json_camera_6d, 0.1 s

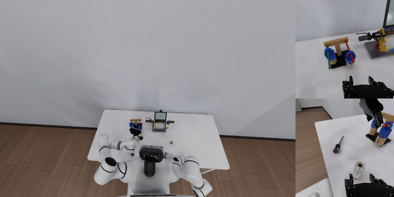R 35 521 1121, -62 18 76, 47 -69 55, 51. L -87 366 1130, 9 8 99, 97 22 -11, 48. Camera 1281, 0 -63 -78
{"right": {"position": [0.035, 0.521, 1.121], "rotation": [-0.626, -0.701, -0.341, 0.472, -0.689, 0.549], "gripper": 0.051}, "left": {"position": [-0.087, 0.366, 1.130], "rotation": [0.227, -0.972, 0.060, 0.970, 0.220, -0.108], "gripper": 0.048}}

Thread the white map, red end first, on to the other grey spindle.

{"right": {"position": [0.035, 0.521, 1.121], "rotation": [-0.627, -0.701, -0.339, 0.473, -0.689, 0.550], "gripper": 0.052}, "left": {"position": [-0.094, 0.390, 1.126], "rotation": [0.089, -0.987, 0.134, 0.995, 0.083, -0.047], "gripper": 0.048}}
